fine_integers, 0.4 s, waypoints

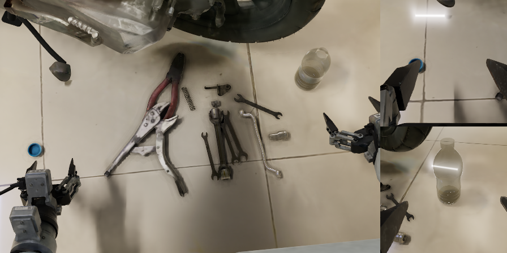R 418 -297 153, 85 22 -48, 25 -97 0, 101. L 362 315 120, 80 -3 -59, -2 -100 1, 74. Camera 101 58 1202, 28 -3 -96, -10 -100 0
41772,-29734,15330,-25733,-3321,-15353,10140,36218,31499,12035,27866,-273,14059,7402

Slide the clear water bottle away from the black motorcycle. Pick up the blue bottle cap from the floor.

48227,-27693,9705,-25247,-3105,-16063,10140,39435,38787,4108,28486,1003,13861,6069
